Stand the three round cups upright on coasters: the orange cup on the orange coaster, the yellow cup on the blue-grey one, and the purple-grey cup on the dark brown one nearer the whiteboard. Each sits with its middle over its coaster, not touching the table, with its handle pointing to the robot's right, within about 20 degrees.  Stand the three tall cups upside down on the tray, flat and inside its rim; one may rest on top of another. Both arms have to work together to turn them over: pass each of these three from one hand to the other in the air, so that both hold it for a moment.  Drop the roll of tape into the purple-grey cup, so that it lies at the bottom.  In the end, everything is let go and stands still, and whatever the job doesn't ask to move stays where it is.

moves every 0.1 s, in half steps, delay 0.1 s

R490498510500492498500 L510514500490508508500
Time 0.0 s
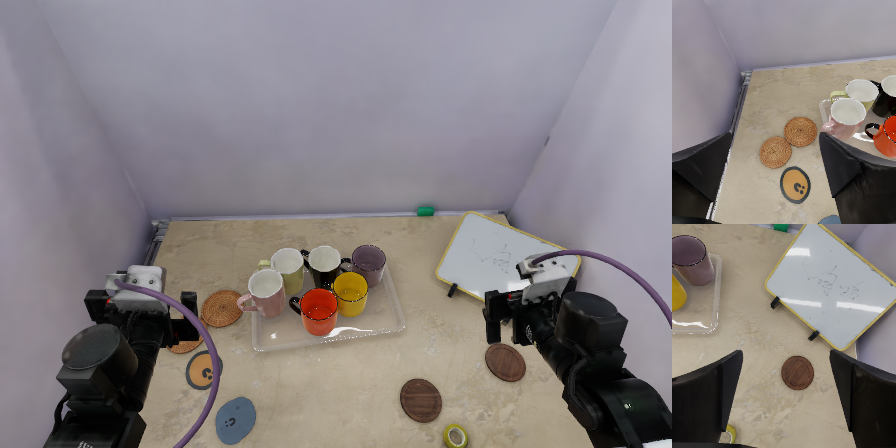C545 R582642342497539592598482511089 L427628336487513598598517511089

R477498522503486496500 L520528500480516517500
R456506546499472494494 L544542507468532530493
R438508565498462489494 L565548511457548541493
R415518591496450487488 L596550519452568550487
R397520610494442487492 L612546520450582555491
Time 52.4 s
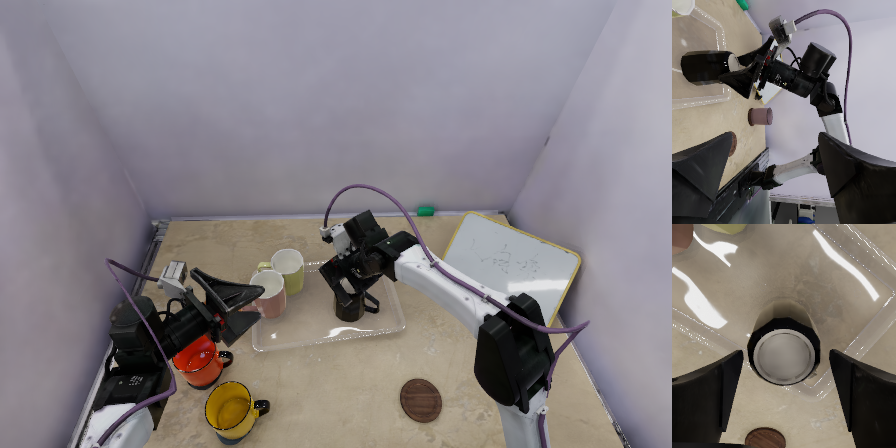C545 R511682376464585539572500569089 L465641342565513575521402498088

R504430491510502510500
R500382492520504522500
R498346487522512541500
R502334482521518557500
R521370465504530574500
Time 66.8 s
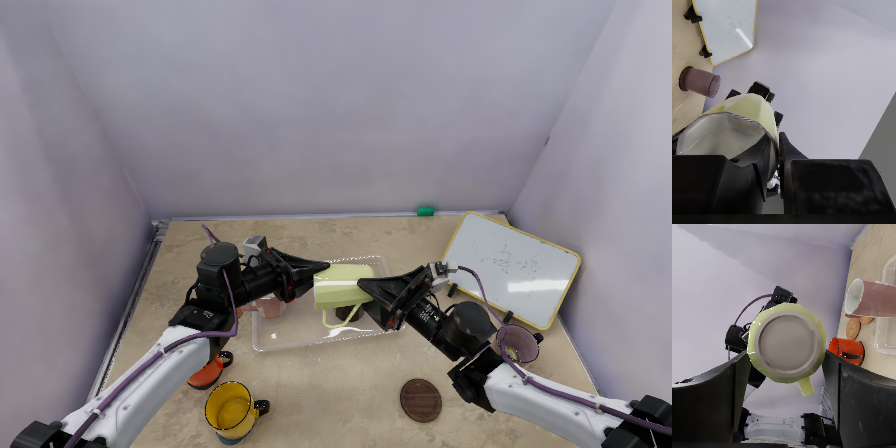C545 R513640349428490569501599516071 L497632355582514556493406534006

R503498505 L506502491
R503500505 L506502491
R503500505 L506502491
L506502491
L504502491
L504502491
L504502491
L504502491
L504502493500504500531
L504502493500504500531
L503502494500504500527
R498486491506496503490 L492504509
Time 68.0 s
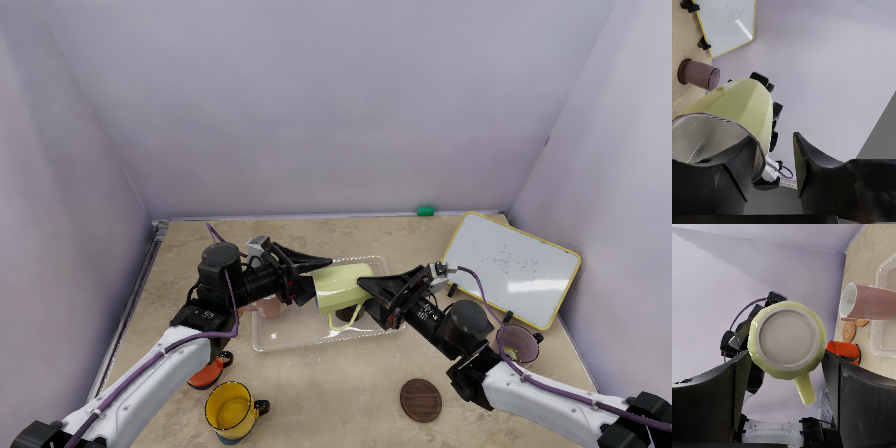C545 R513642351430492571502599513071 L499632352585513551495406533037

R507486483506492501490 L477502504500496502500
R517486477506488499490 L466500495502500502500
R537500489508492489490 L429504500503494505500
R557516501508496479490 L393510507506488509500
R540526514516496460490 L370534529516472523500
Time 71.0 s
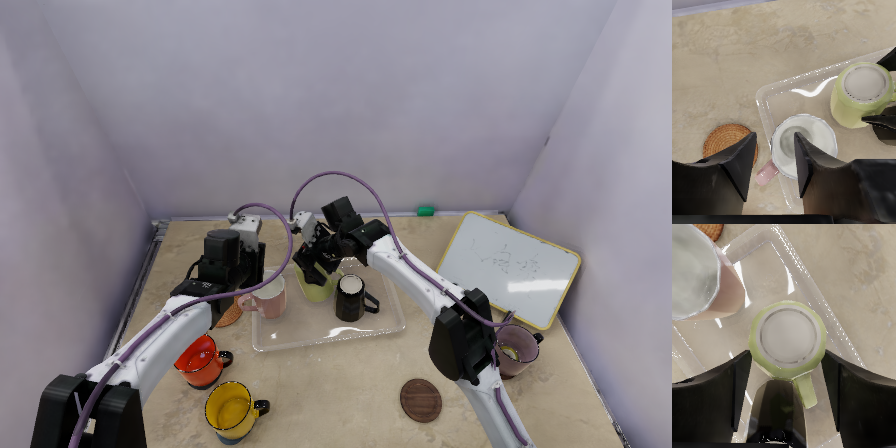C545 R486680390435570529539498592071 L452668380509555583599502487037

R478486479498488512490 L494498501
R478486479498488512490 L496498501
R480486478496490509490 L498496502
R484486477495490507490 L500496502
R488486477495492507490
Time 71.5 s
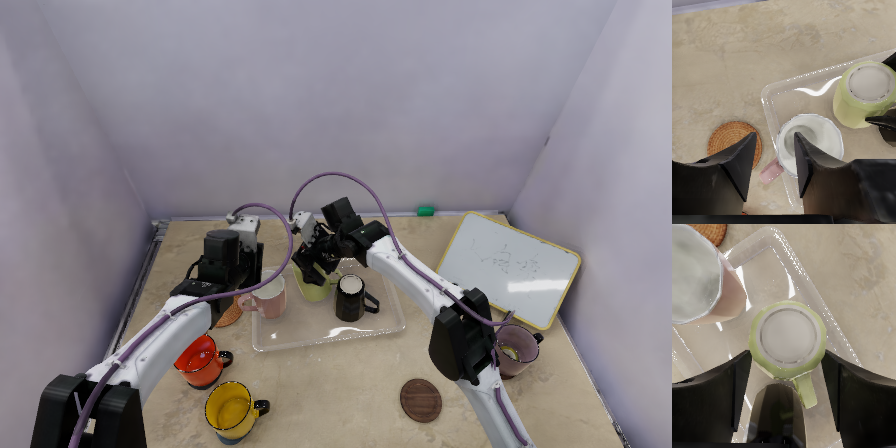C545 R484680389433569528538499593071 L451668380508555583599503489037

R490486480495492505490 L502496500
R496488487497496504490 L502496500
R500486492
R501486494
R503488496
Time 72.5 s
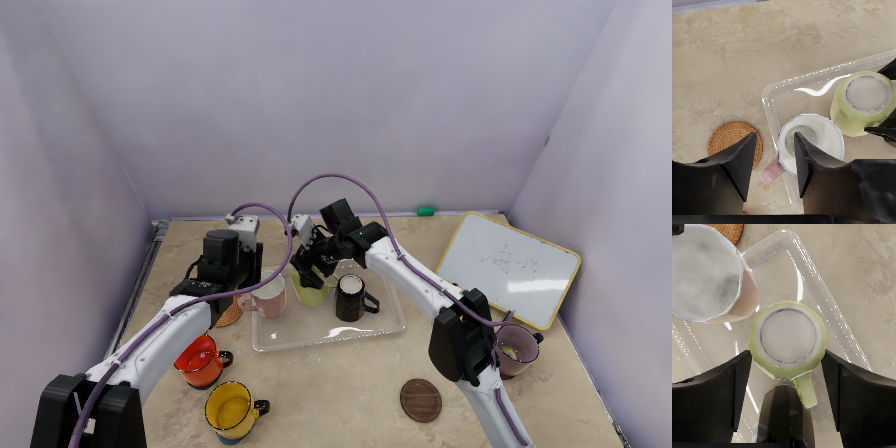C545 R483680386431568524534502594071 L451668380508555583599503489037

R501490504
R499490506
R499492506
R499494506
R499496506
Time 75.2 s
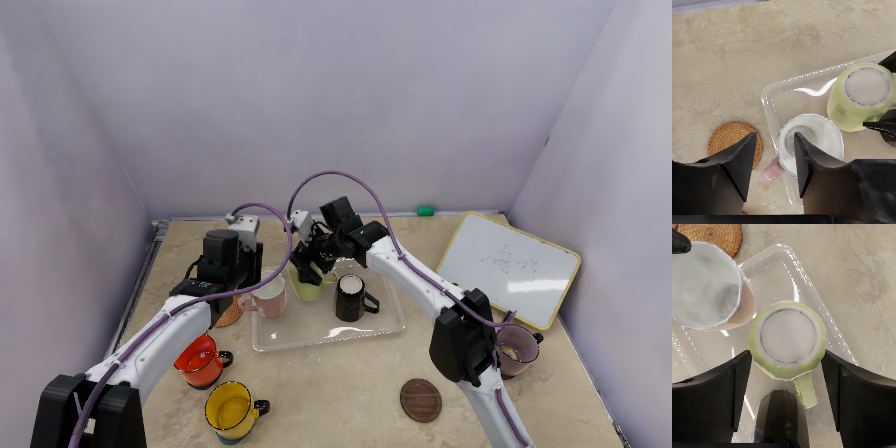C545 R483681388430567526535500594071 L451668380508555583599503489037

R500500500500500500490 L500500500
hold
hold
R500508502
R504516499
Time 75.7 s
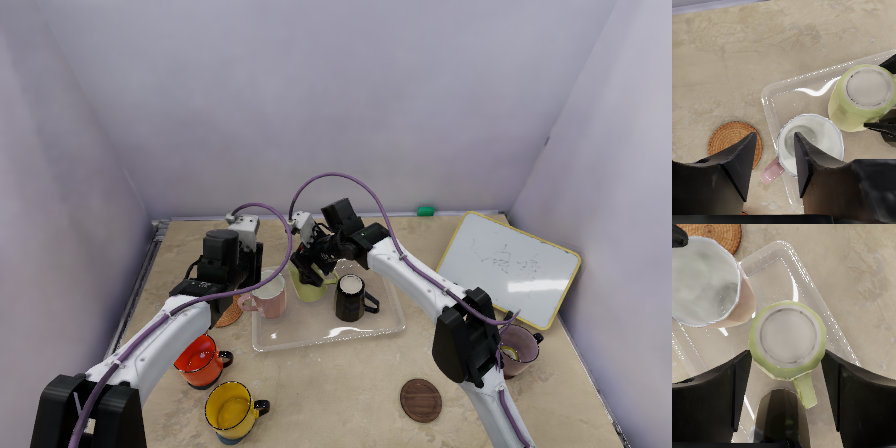C545 R482678388429565527535499594071 L451668380508555583599503489037

R504520499
R503524496494500497490
R501524496494500497490
R500522498
R500520498
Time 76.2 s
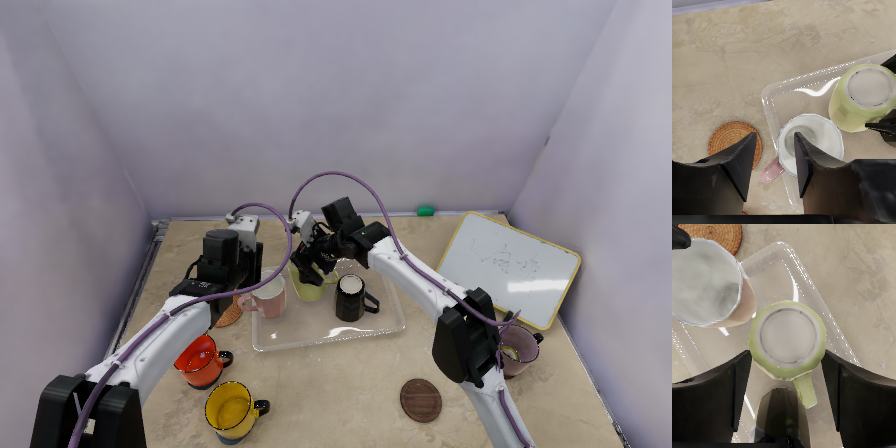C545 R483678388429565527535499594071 L451668380508555583599503489037

R500520500
R500520500
R500518500
R500512500
hold
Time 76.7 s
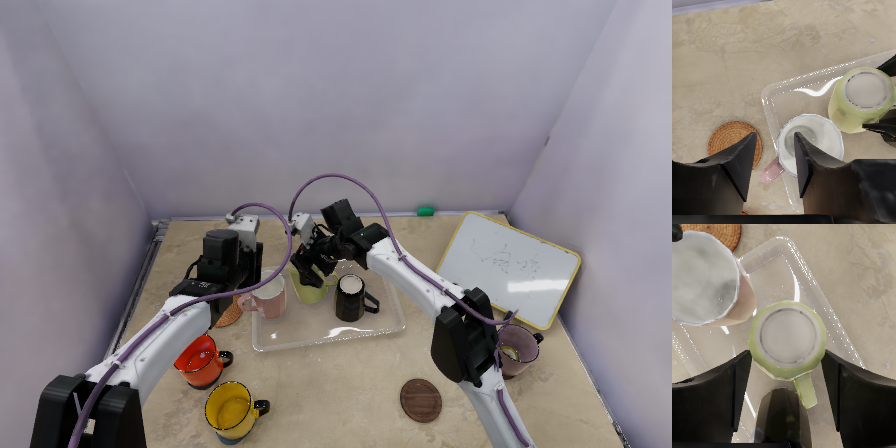C545 R483680388430566526535500594071 L451668380508555583599503489037

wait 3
R500498498502500502490
R505498497503500505490
R507500495504500509490
R514500491504500511490
R520502490504500513490
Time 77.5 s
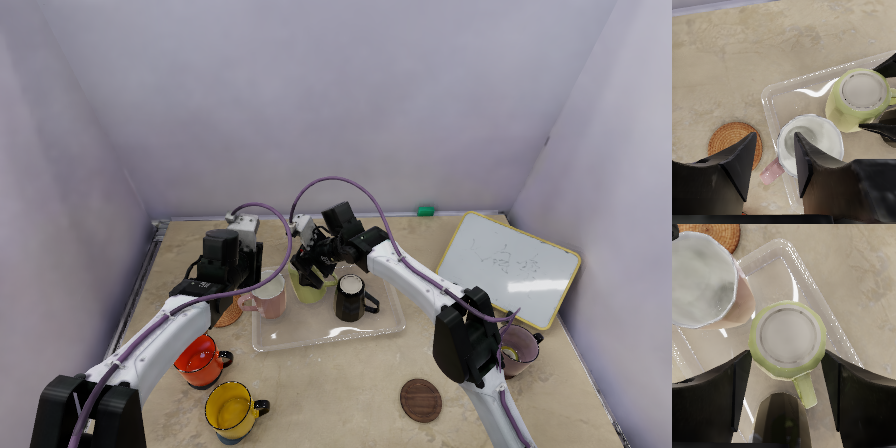C545 R482681388428563528535499594071 L451668380508555583599503489037

R520502490503498515490
R522502490503498517490
R522502490503500517490
R520502490501500515490
R518502491500500510490
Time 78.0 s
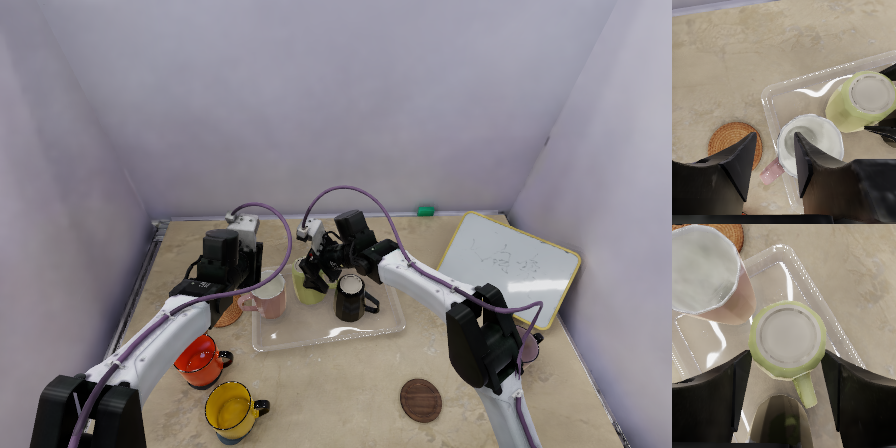C545 R485682387421554530535499594071 L451668380508555583599503489037

R514500493499500506490
R512500492
R512500490 L500512498496500501500
R513500488 L500520498
R513500488496502499519 L502546498489500502500
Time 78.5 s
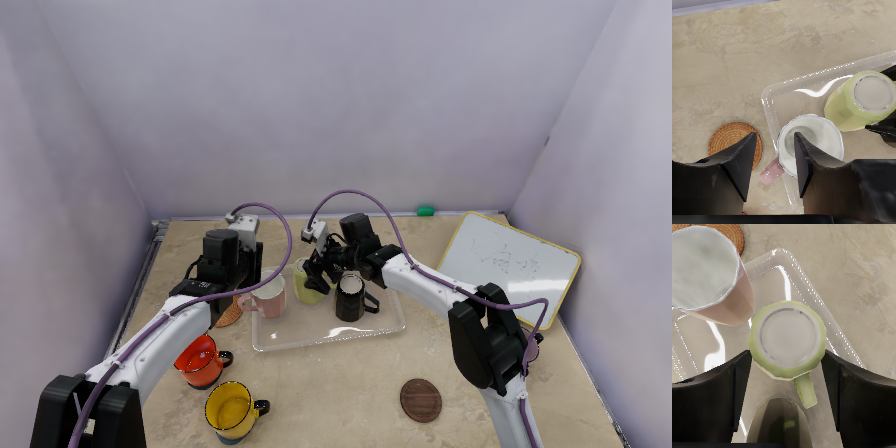C545 R485682387420551530535499594071 L451668380508555583599503489037

R512500490496502499519 L503570496483500503500
R510500492496500499519 L503590494479500504500
R507498495 L504608493475500505500
R504474499502500502500 L502600490475500503500
R504452499507502505500 L504582493479500504500
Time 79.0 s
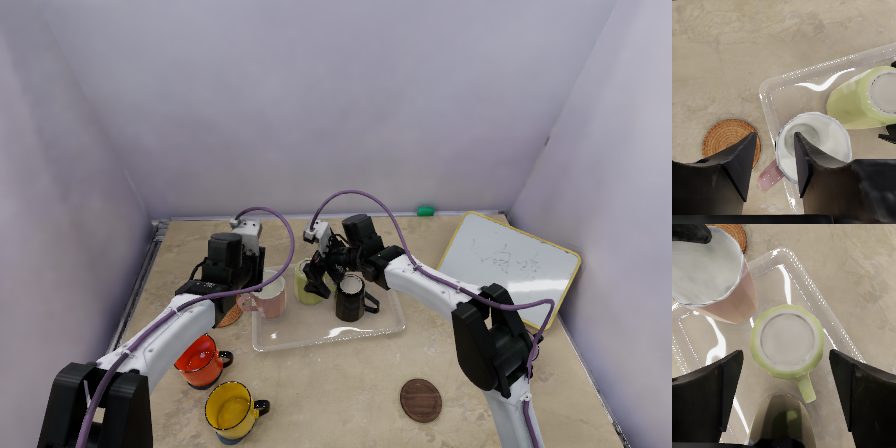C545 R486681387419551530535500594089 L451676380507560579599503488037

R500396498511506516500 L504556493485500501500
R498348498515508527500 L504544493489500502500
R515338485502520541500 L504538493489500502500
R534350472487530555500 L504538493491500502500
R565398452461538566500 L504538493489500502462
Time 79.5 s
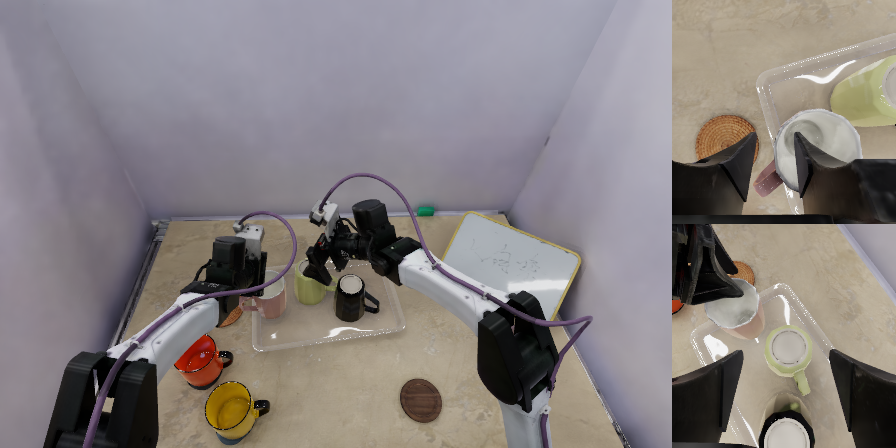C545 R489657383415536538542503591089 L451679380507562578599503488037

R580430444443544574500 L504538493489500502462
R592446439430544584500 L502536492489500502476
R592442437427542592500 L498534491489498502493
R592430435429538600500 L494526480485498503493
R594420435432534605500 L491516472483498505493
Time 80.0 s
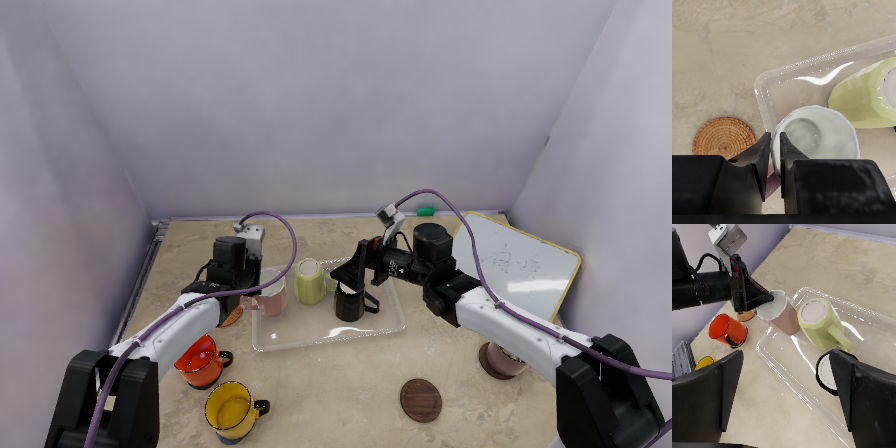C545 R510649367417517553552558563089 L451679381508561579599502488008

R596428435436528606500 L492484470481498504493
R598440438437524602500 L492452466479498502493
R585460450446518589500 L501390474489494492493
R575474460452514578500 L512328490506490481493
R551482477466510559500 L537280497529482457493
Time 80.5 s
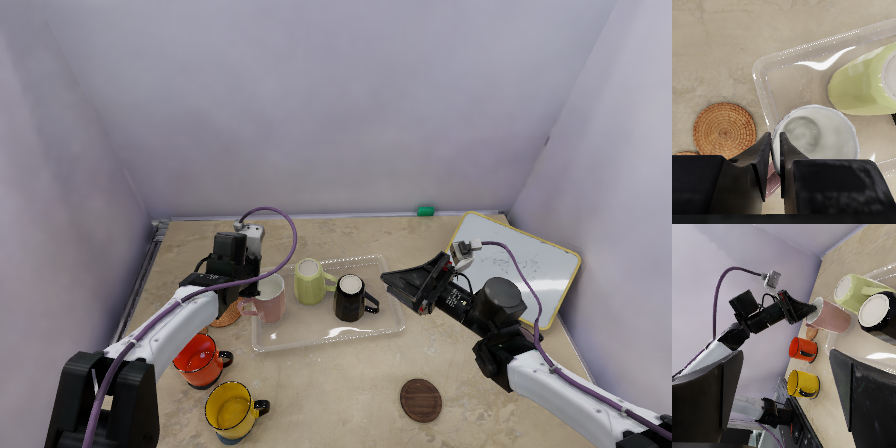C545 R529641353425494566516595526089 L451677376507572569599501490007

R534492490473508542500 L559244499548474434493
R516492501485504524500 L586270478553470408493
R507496507493504513500 L610302460552472392493
R504502513497504506500 L626352449543476376493
R501508515 L631394444534482368493
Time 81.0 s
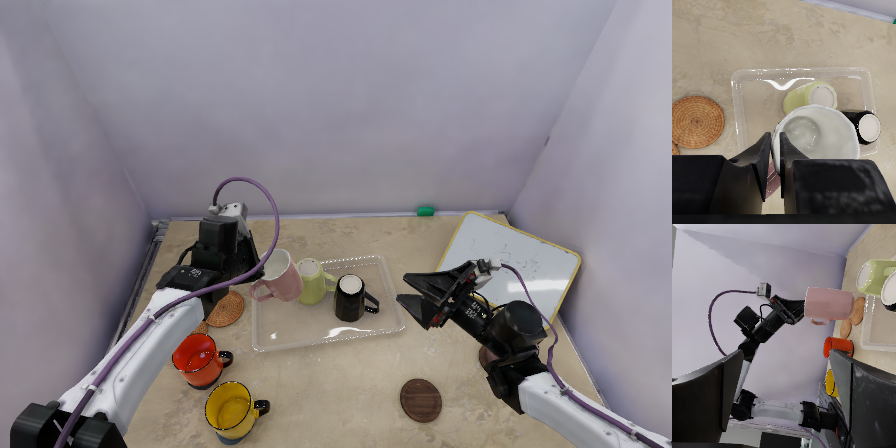C545 R533639350428488568499599516089 L462655370517556581592462507007

R501512515 L634408449525488362493
R501512515 L633396455524492358493
R502512513 L631376454523498360493
R502514513 L627358454525502360493
R502512511 L612354457525506374493
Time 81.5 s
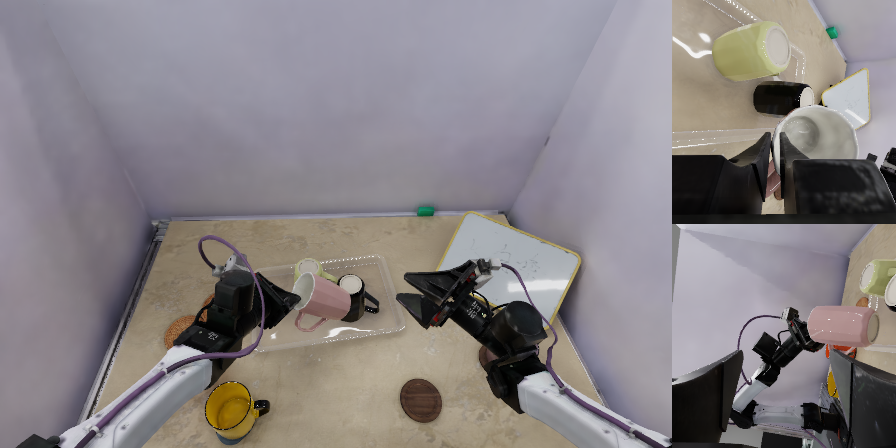C545 R533639350428488568499599516089 L483667356539547580551417524007

R502508509 L599356460522510388493
R503504507 L574356476525510413493
R503502505 L558360487526510430493
L539368498528508449493
L526380501528506459493
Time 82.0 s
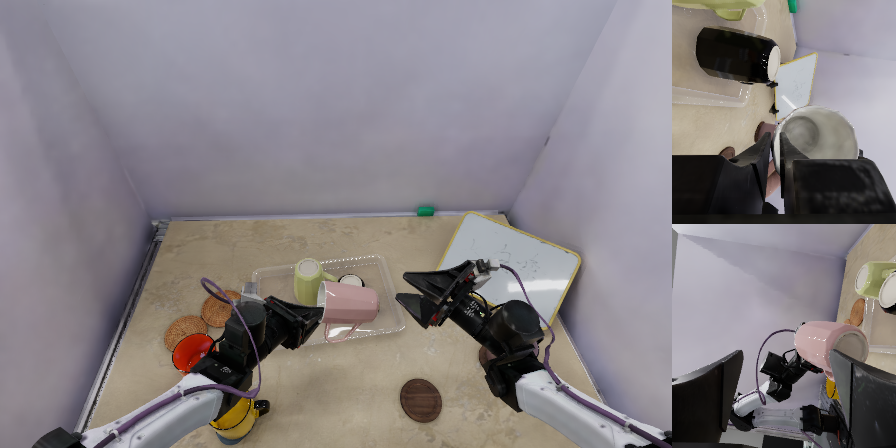C545 R533640352429489569499599515089 L495664350554532578516405528007

L520390500529506469493
L518396500528506473493
L518398500529508475493
L518398500529508475493
L516402499529506477493
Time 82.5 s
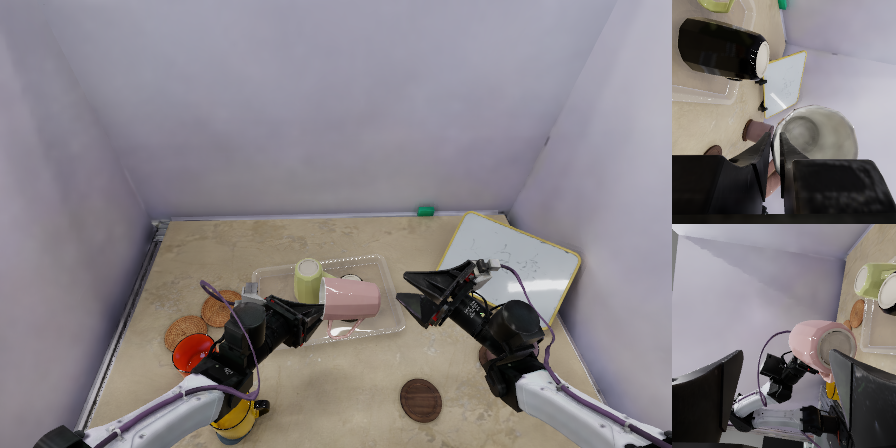C545 R534640352429489570499599515089 L496662351556528578511404527007

L512412500526504483493
L508424502523502486493
L504438503518500489493
L501456506514500493493
L500476508507498497493
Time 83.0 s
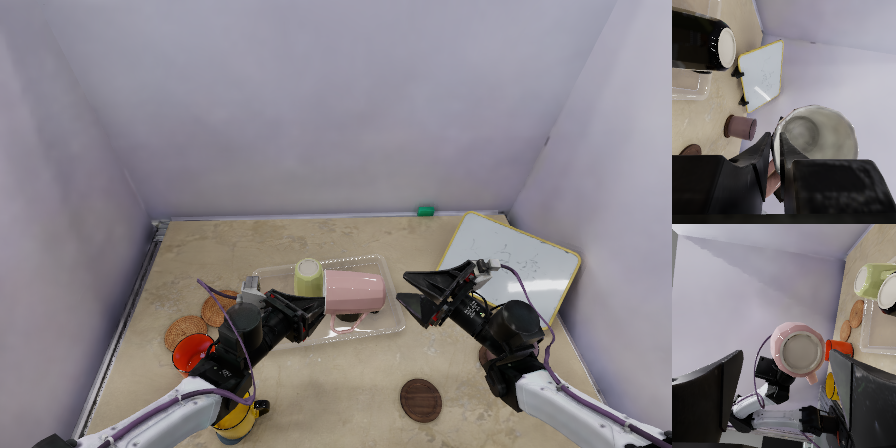C545 R534640352429489570499599515089 L497652350559516579503401517007

L500490508
L499496506
L497504504
L497508504
L497510504
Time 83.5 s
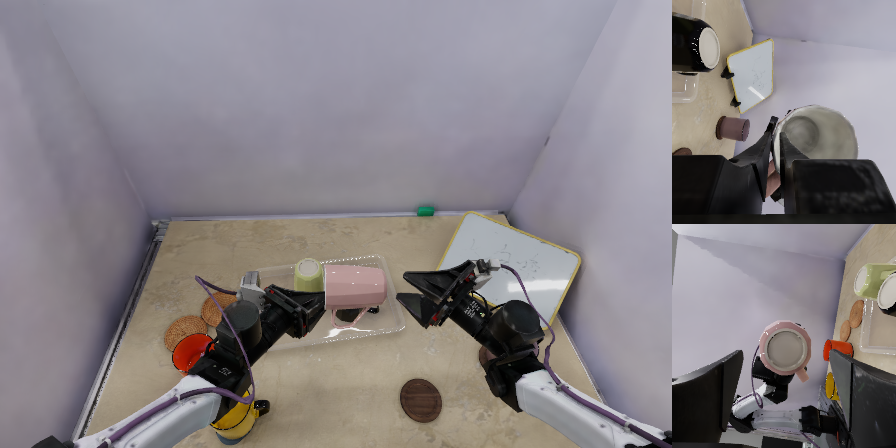C545 R534640352429489570499599515089 L498650350559513579502401515007

L497510504
L497508504
L498508502
L498508502
L498508500
L500508500
L500506500
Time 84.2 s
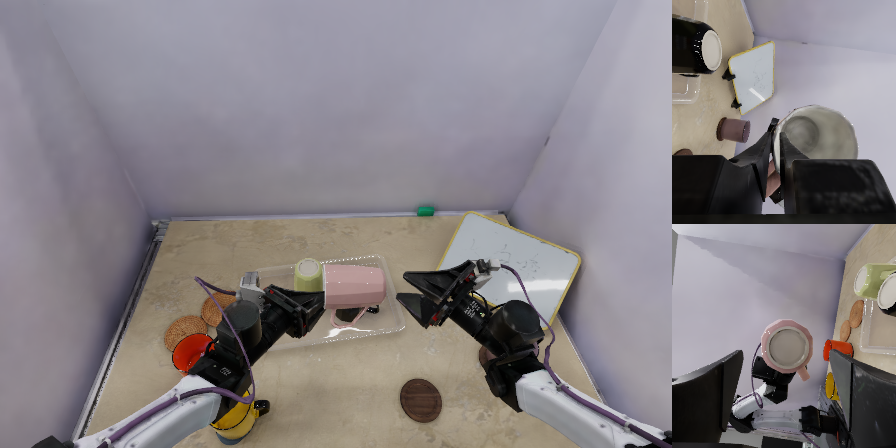C545 R534640352429489570499599515089 L497650351559514580503401516007

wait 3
R493502503500498502500
R486504507
R464504509499498504500
R444500507
R422488501503500505500
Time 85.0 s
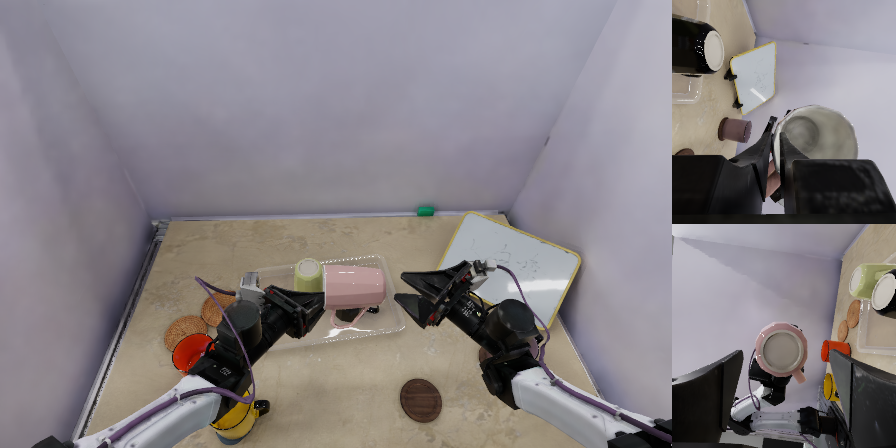C545 R530644353428491569500599512089 L497651351558515580503401516007

R416476502507502505500
R433464509509506506500
R440466505509502504500 L505500495
R456474497508498502500 L512498490502508498493
R478476506506502501500 L510498492502506498493
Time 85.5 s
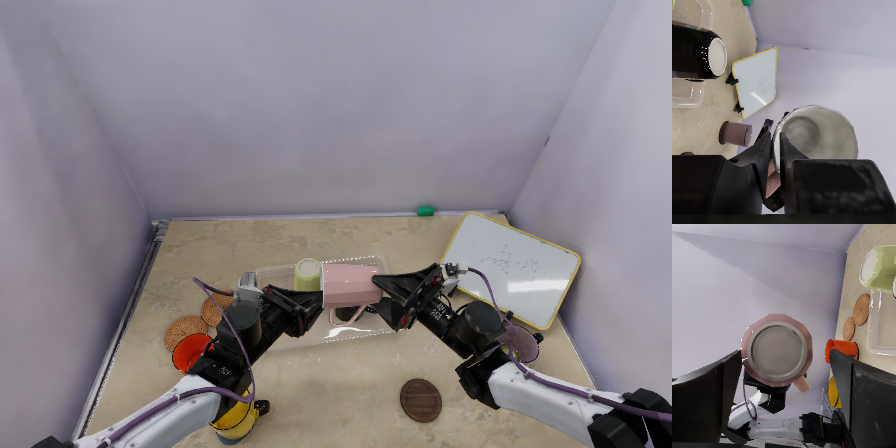C545 R518644352428490569498599513089 L496651351557515581504401516007

R490478508506504501460 L505498495
R490478508506502501460 L503498496
R490486508502502500460 L502496498
R491490506500502500460 L503492496
R491492506500502500460 L503494496
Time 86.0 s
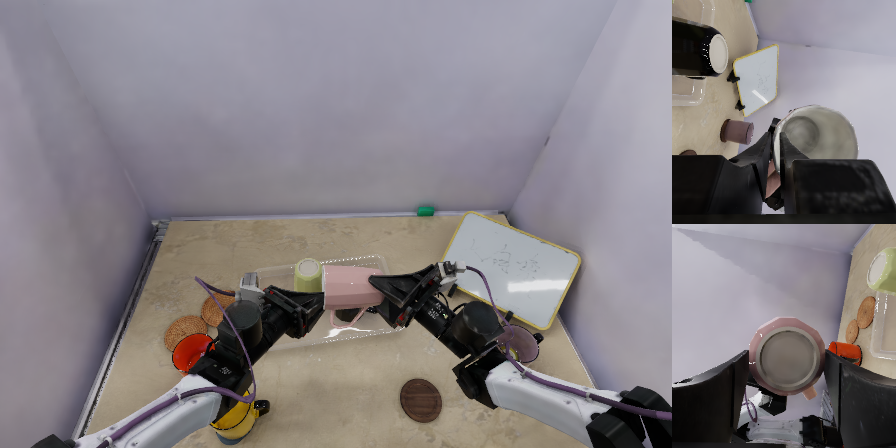C545 R518642352429487569498599516072 L497651351557515581504401516007

R491494506498500500460 L503496496
R493498503 L505500495
R496502501 L505504493
R498504500 L508504491498506500493
R498504498 L508504489498506502493
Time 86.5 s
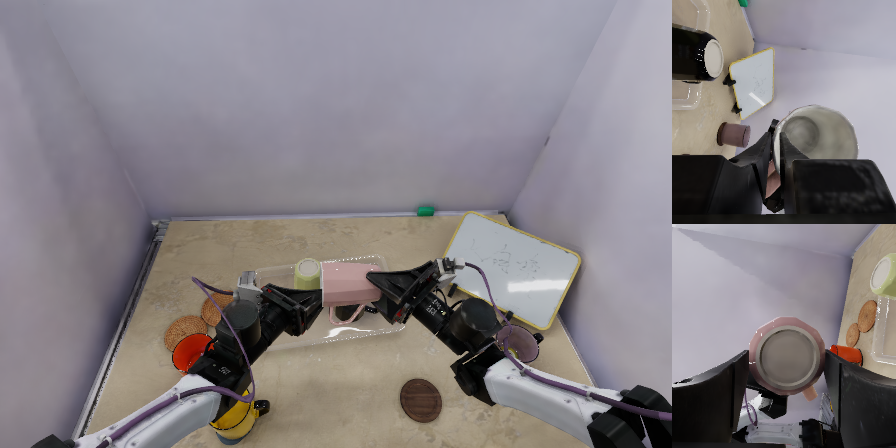C545 R517641353429487570498599517072 L496650352556514582502401515007

R498504498 L508504491498506502493
R498504498 L508504491
R498504498 L508504491
R498504498 L508504491
R498504498 L508504491
L508502491
L507500493
L505500493
L505498493
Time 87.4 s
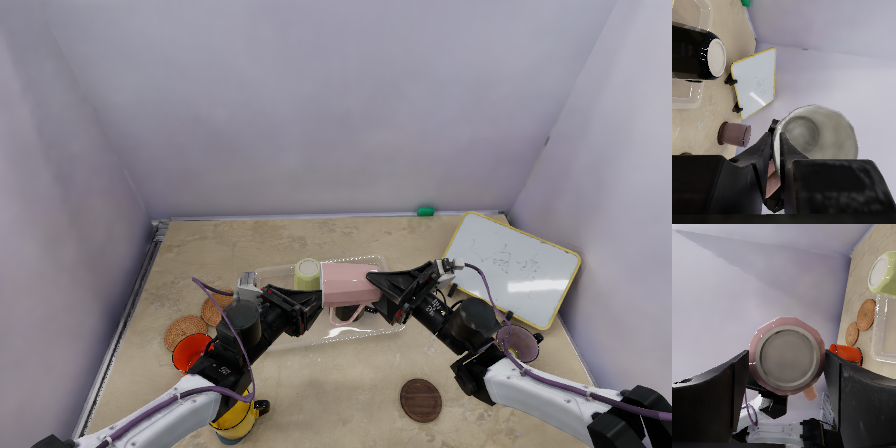C545 R517641353429488570499599515072 L496651352556515581503401516007

L505498493
L505498493
L505498493502504500530
L505498493502504500530
R498496498 L503498496502502500526
R503482496510500502490 L478508520500486502500
R512480492512498500490 L464502519500486502500
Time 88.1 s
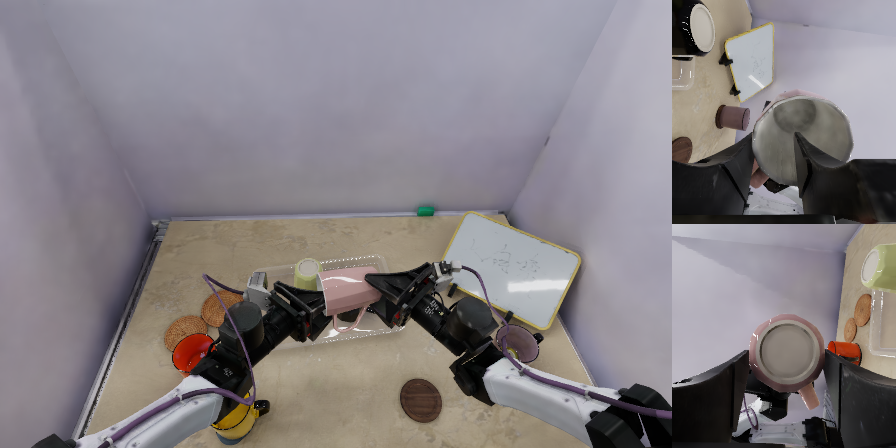C545 R517644353429492570499599510072 L501650347566513574503401515036

R521482488513494498490 L457496510502490502500
R541498500510500490490 L431496501501494504500
R559518512508506481490 L404500500501492506500
R540546526506512460490 L362512506501480515500
R513574537505516442490 L340526505499472524500
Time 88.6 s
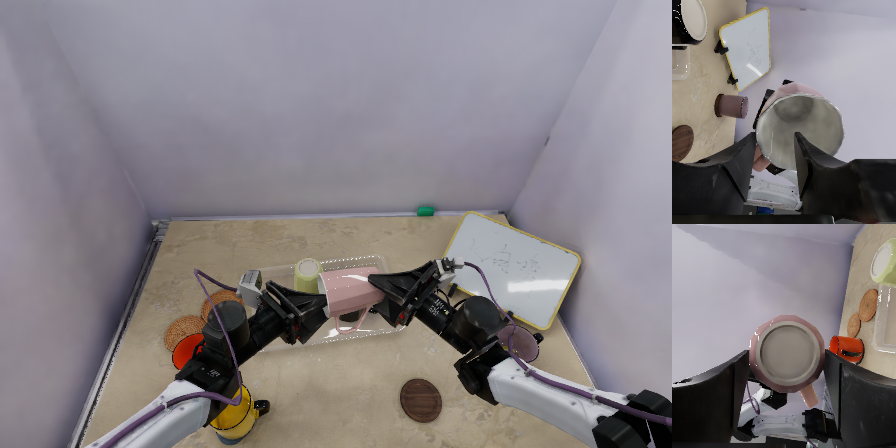C545 R520643353427492568502599514072 L492644344570508571502400509037

R457584530507508422490 L337544490494468542515
R415558526519496414490 L341578477483466556515
R390534531531486404490 L351582471477464567531
R389532535537482397490 L353566469477460573521
R400540542538480391490 L370542475478462569527
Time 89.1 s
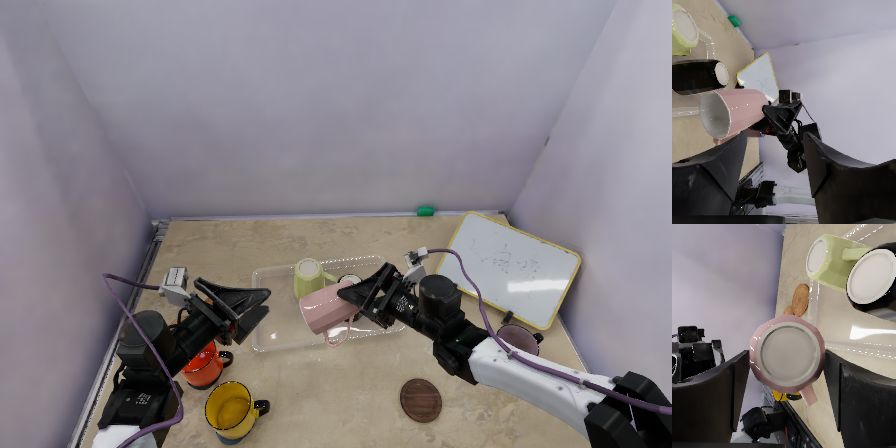C545 R502659356428529563551584520072 L465636339554510584527404494071

R410548541538476387490 L382532479478464561514
R419548539538472389490 L407548488471468545514
R423542538538466391490 L423564495468472530505
R420524543539466406490 L445574499464476517500
R415508549542466419490 L455572503467478510500
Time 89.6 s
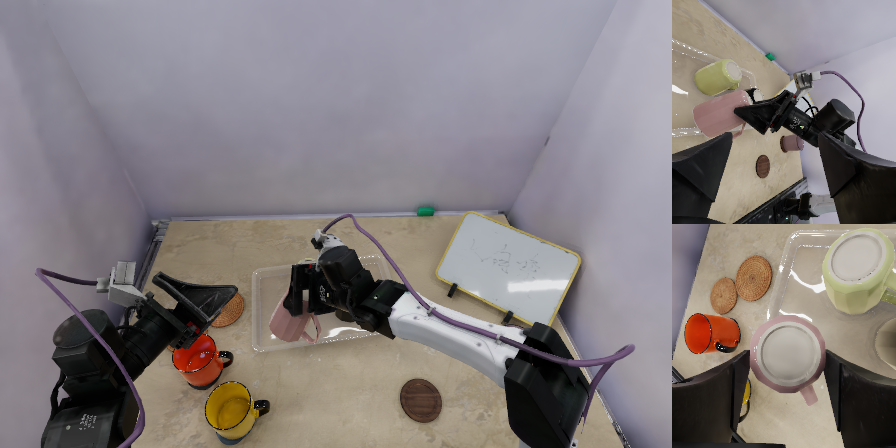C545 R477669361442560555581533549072 L452630335541517590552415493088

R440516545536474440490 L462562505471480504500
R468528539529480455490 L464556507473480503500
R511536529519492467490 L464552509473478501500
R528528526512498478490 L464552509473478501500
R527500530512504490490 L466548510475478501500
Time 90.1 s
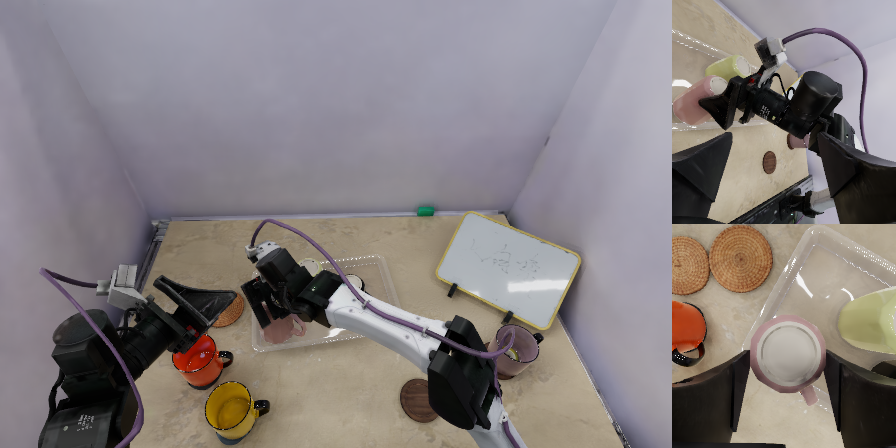C545 R466680362452570552576503565072 L451632335540521589553415497088

R519480528513504498490 L472540507481482502500
R519480528512506500490 L479530504485486501500
R519480528512506500490 L485520503490490500500
R519480526510506500490 L491512502494494501500
R519480526510506500490 L498504502
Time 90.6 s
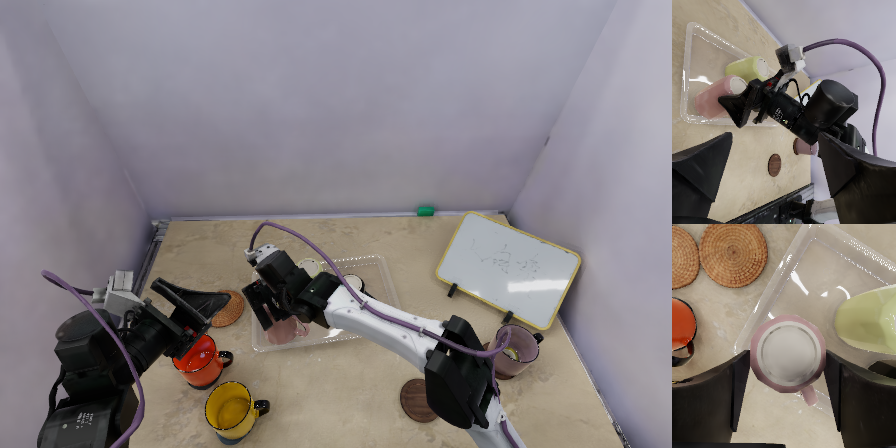C545 R466680363452570553576502566072 L447637335532529590554416508088

R520480524510506500490
R519480520508506500490 L504494499
R515480515506504501490 L504494499
R510480510 L504494499
R504480503 L504496501
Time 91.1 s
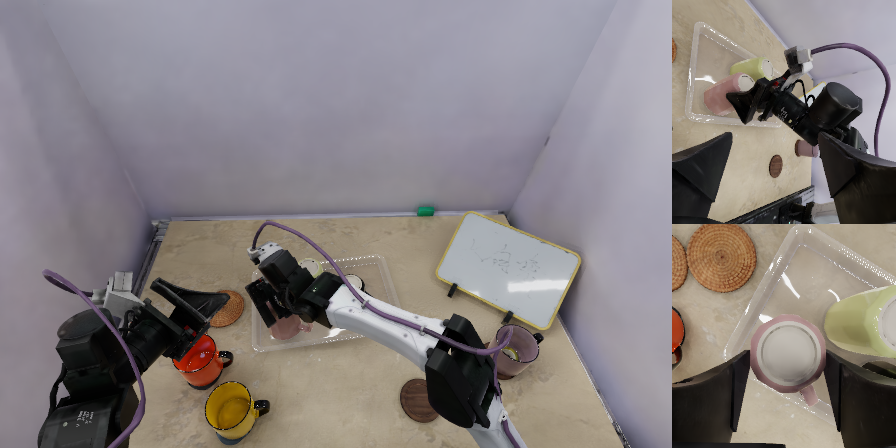C545 R469680366455569557577498564072 L447638336531530590554416510088

R496480497 L504496501
R493480493
R491480492
R491482492
R491486494
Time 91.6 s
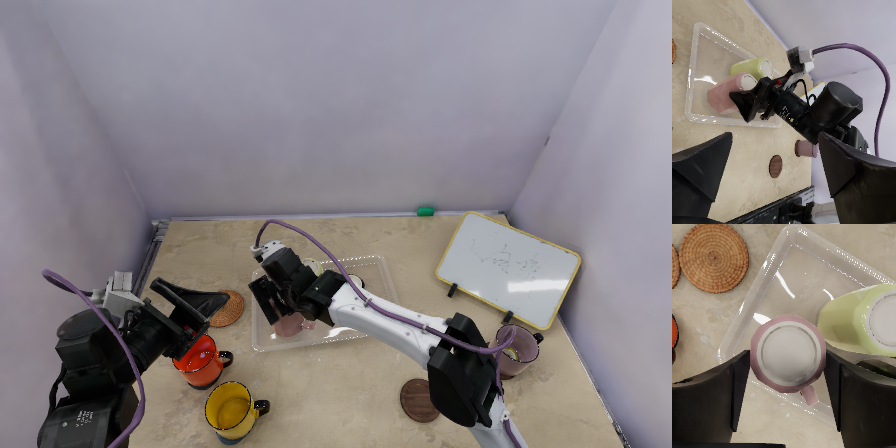C545 R470679367455568558578497563072 L447638336531530590554416510088

R491490494
R493498496
R493500496
R494500499
R494500499
R494500499
R494500499
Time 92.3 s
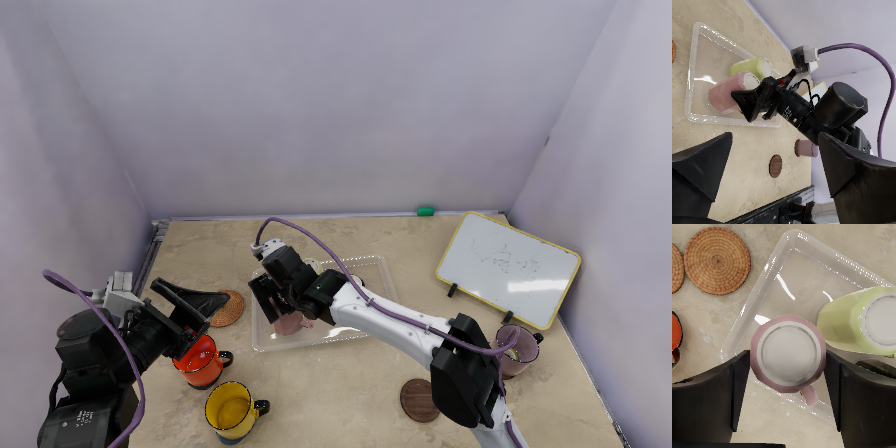C545 R470678367455568558577498563072 L447638336531530590554416509088

R496500499
hold
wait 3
R497500504503500505490
R497502504507500505490
R497504506509500508490
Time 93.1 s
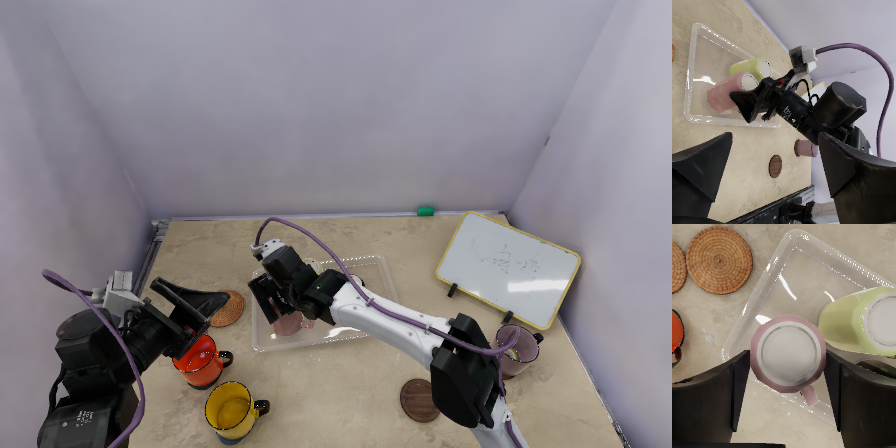C545 R469678367453567558577499564072 L447637336532530590554416509088

R499506506511500508490
R498500508512500511490
R498494510514500513490
R498498508514500511490
R498502508513500509490
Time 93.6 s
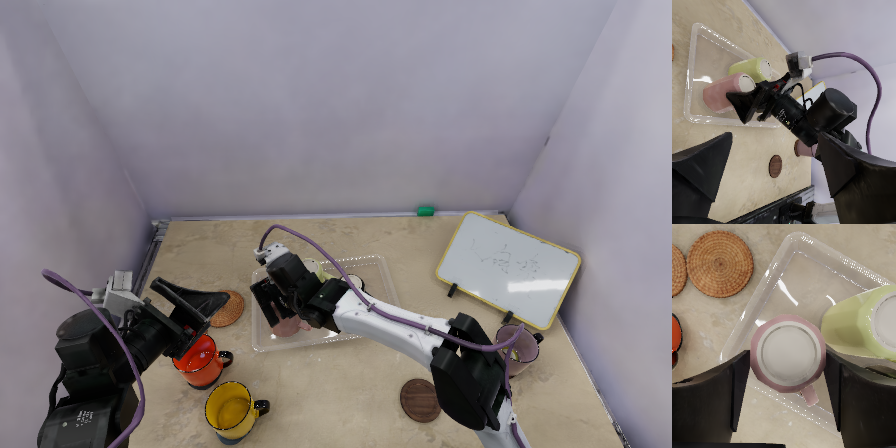C545 R469681367450563560577500564072 L447637336532530590554416509088

R500506508509500504490
R500508508508500502490
R503512505
R505512505
R506512503
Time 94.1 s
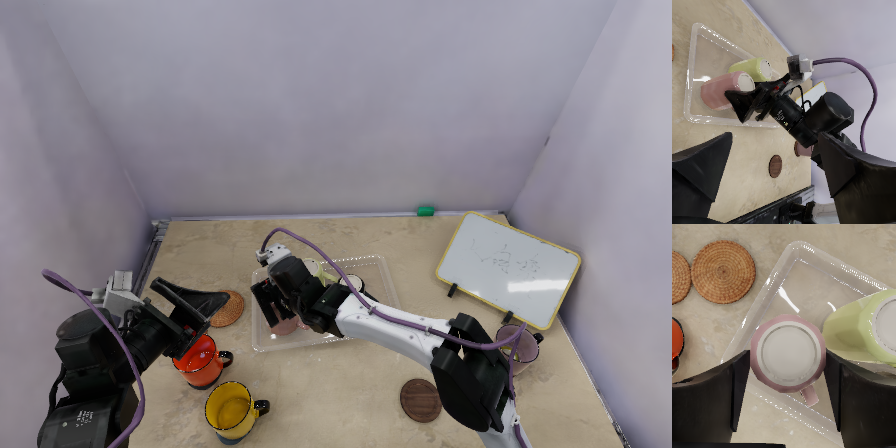C545 R468681368448559562577501564072 L447637336532530590554416509088

R507512504503500496518
R508512502503500496518
R508512502503500496517
R512520500499500494500
R515514497500500492500
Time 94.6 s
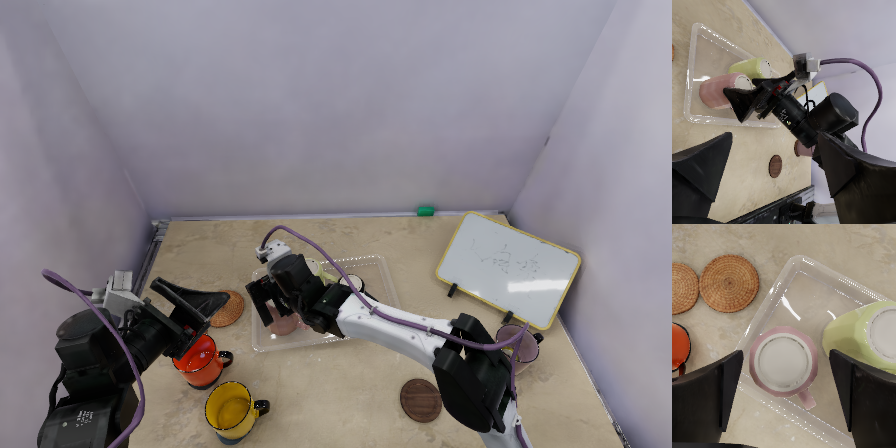C545 R467677369446554564577502564089 L447637336532530590554416509088

R517502495499502494500
R518466491502500498500
R520428490505502505500
R539416479504502501500
R557422470499502496500
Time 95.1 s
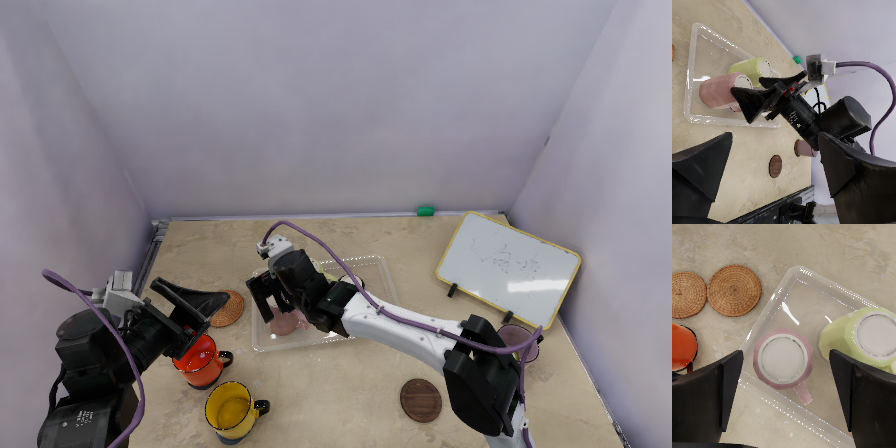C545 R468667368443549566576502565089 L447637336532530590554416509088

R574464464491502484500
R583504461484502477500
R570540467481502474500
R558558477481502474500
R539560487482502476500
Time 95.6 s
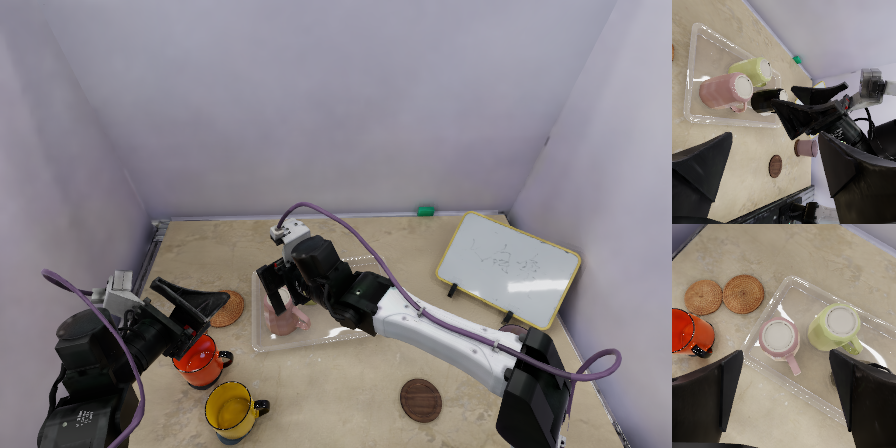C545 R477654362444550566576502565089 L447637336532530590554416509088

R528556493485502481500
R522548494489500484500
R519542498490500488500
R517540497490500488500
R516540499490502488500
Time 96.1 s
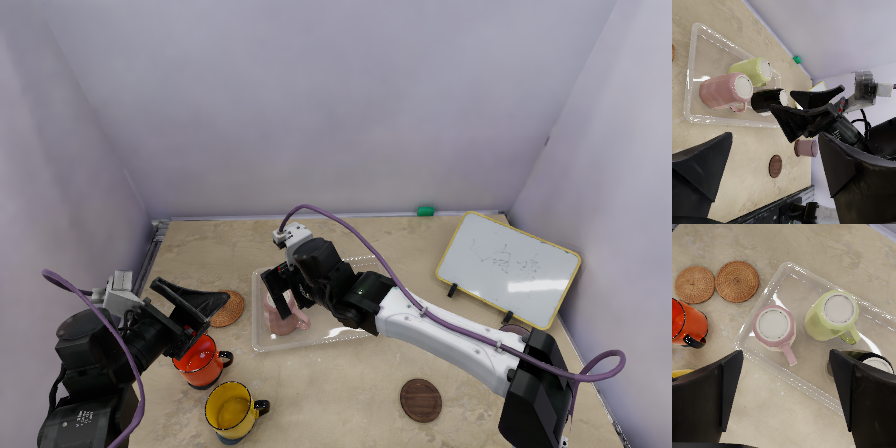C545 R479657361446554564577500564089 L447637336532530590554416509088

R515534499492500490500
R509528498493500493500
R502524498495500495500
R498518498
R496514499
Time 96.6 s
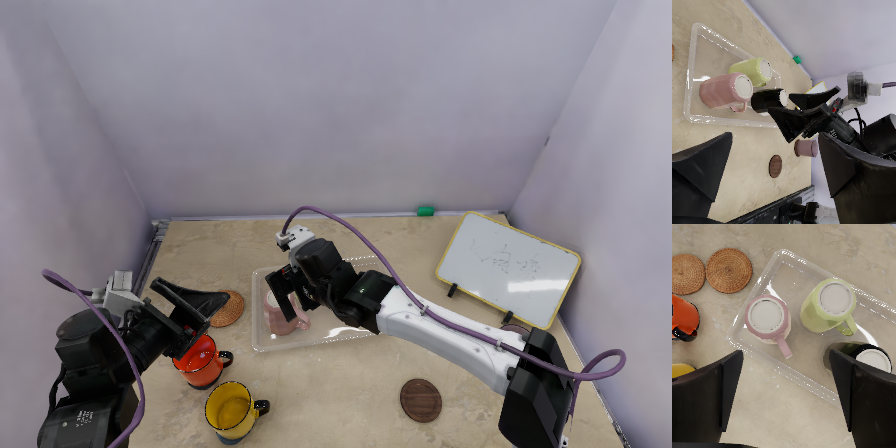C545 R482659361448558563577499564089 L447637336532530590554416509088

R494512499
R494510501
R496510501
R496510501
R496504501
hold
